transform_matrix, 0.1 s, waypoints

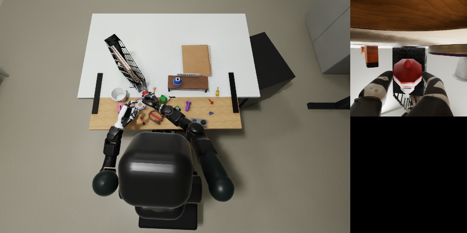R 549 169 43, 84 50 -22, -51 86 -1, 42, tips 9 41 211, 15 95 203, -3 55 138, -25 64 135, -47 75 135. L 385 175 222, 23 -71 66, 97 18 -15, 48, tips 6 41 186, 15 140 186, 25 88 133, 47 96 126, 69 107 120. Camera 31 -35 1120, 32 0 -95, 4 -100 1
right matrix: -0.186 -0.509 0.841 0.549 -0.117 0.861 0.495 0.169 -0.976 -0.006 -0.220 0.043; gripper: 0.042; thumb: 0.009 0.041 0.211; index: 0.015 0.095 0.203; middle: -0.003 0.055 0.138; ring: -0.025 0.064 0.135; little: -0.047 0.075 0.135
left matrix: 0.011 0.972 0.234 0.385 -0.679 0.179 -0.711 0.175 -0.734 -0.151 0.663 0.222; gripper: 0.048; thumb: 0.006 0.041 0.186; index: 0.015 0.140 0.186; middle: 0.025 0.088 0.133; ring: 0.047 0.096 0.126; little: 0.069 0.107 0.120

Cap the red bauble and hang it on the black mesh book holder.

right matrix: -0.180 -0.506 0.844 0.551 -0.111 0.863 0.494 0.169 -0.977 -0.005 -0.212 0.055; gripper: 0.000; thumb: 0.009 0.040 0.211; index: 0.014 0.095 0.203
left matrix: 0.160 0.939 0.304 0.380 -0.440 0.344 -0.829 0.165 -0.884 -0.001 0.468 0.232; gripper: 0.045; thumb: 0.006 0.042 0.187; index: 0.016 0.139 0.186
